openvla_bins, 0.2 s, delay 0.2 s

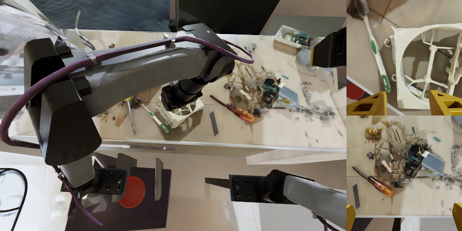R 351 -118 306, 3 -10 99, 100 2 -2, 93. L 4 -45 484, -28 23 93, 85 -40 35, 37. Camera 540, 0 -38 -93

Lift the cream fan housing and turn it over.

128 128 128 128 128 128 255 128 128 128 128 128 128 101
